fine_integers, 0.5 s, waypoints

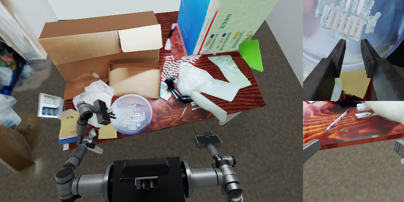R 316 -403 142, 78 0 -62, -1 -100 -1, 92. L 425 236 223, 10 -38 -92, -95 -31 2, 20. Camera 21 -17 1291, 43 -2 -90, -5 -100 0
31630,-40318,14203,-28229,187,-13602,9200,42518,23592,22264,23134,-16628,4583,1963

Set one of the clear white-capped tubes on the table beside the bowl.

31419,-40233,14097,-28221,171,-13619,9200,41367,15969,8994,18901,-21183,3718,1950
